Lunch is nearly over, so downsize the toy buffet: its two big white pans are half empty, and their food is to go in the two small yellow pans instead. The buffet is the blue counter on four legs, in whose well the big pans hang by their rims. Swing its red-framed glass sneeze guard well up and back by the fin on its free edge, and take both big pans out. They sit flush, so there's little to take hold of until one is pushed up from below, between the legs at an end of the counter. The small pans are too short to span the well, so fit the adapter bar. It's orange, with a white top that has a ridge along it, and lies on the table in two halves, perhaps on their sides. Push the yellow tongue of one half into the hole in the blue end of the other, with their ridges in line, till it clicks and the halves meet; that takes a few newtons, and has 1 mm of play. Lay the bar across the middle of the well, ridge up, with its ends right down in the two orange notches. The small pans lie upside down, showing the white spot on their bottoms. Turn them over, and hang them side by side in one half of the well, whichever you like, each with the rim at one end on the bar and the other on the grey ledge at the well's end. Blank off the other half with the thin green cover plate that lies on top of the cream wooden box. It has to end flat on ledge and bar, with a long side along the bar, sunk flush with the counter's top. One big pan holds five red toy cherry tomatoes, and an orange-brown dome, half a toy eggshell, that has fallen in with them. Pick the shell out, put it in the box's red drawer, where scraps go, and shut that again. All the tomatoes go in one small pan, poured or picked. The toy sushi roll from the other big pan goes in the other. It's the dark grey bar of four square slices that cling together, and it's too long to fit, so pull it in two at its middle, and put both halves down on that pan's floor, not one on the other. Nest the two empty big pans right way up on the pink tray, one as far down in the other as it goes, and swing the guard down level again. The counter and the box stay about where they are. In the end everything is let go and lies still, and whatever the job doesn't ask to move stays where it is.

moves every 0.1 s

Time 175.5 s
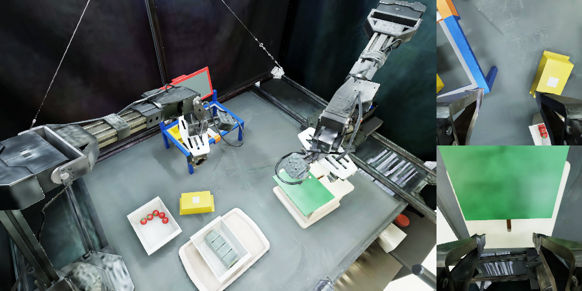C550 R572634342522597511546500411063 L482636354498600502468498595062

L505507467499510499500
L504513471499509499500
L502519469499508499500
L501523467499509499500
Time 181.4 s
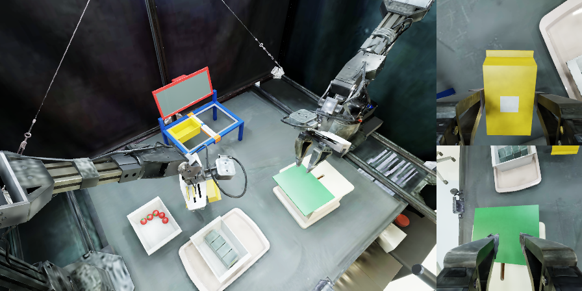C550 R556628340464580452550473418027 L488650335521595521479483596055

R482503503489502517500 L514483505514494481490
R481503503490502518500 L514482505513494480490
R480503504491503518500 L515481505513494480490
R480502504491503518500 L515481504512494479490
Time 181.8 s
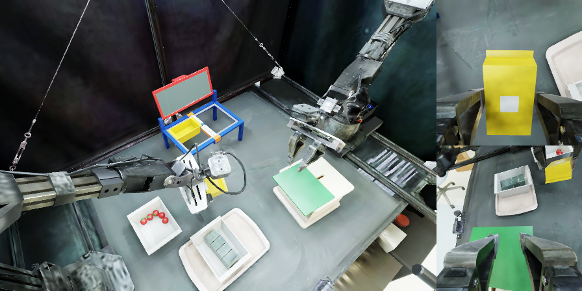C550 R549626339447562443555474421027 L493645336540584537468475591055

R481503504492502519500 L515481504512494479490
R480503504493503519500 L515482504511494478490
R479504505495504519500 L516481504510495478490
R478505505495505519500 L515480504509496478490
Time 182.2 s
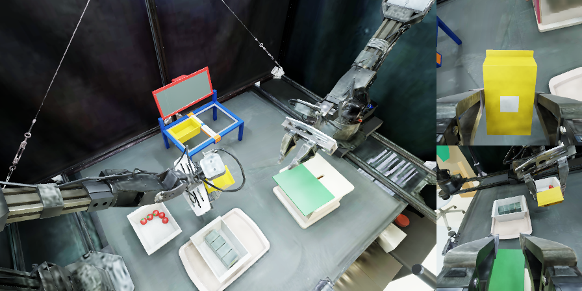C550 R542623339432540439559480422027 L498640337555567550455473585055

R479505505496505519500 L515480503508496477490
R479504505497504519500 L516480503508497477490
R479504505498505519500 L516480502508498477490
R479504506498505520500 L515483502506498478490
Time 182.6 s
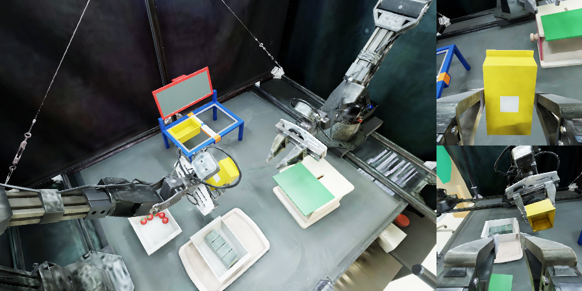C550 R534622339422518441559490420027 L503633338569544557446479581055

R481504506499506520500 L515483502505498478490
R481503507499506520500 L515484502504499477490
R488505506500504512500 L510489501503499485490
R494505505500502505500 L509491501503500487490
